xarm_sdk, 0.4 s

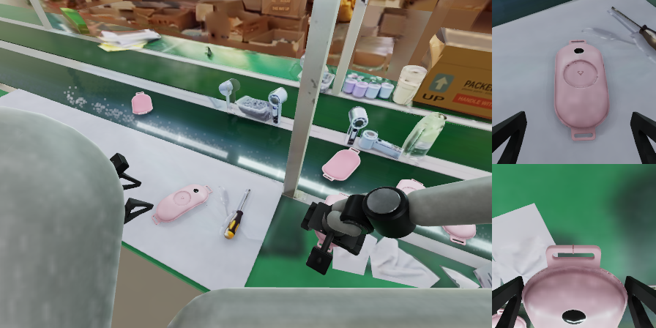R 364 -144 72, 22 -14 -97, 54 84 0, 86. L 452 338 118, 47 -65 -60, -81 -59 0, 89. Base. Camera 65 61 630, 70 1 -71, 0 -100 0
right.set_servo_cartesian([363.8, -143.7, 71.7, -179.9, 14.9, 147.5])
right.set_gripper_position(813)
left.set_servo_cartesian([452.0, 337.7, 118.1, -179.8, -52.9, -54.3])
left.set_gripper_position(843)
base.move(0.0, 0.0, 0.0)

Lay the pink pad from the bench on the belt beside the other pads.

right.set_servo_cartesian([399.1, -178.5, 71.5, -179.6, 14.8, 145.7])
right.set_gripper_position(618)
left.set_servo_cartesian([451.9, 337.6, 117.8, -179.8, -52.9, -54.3])
left.set_gripper_position(847)
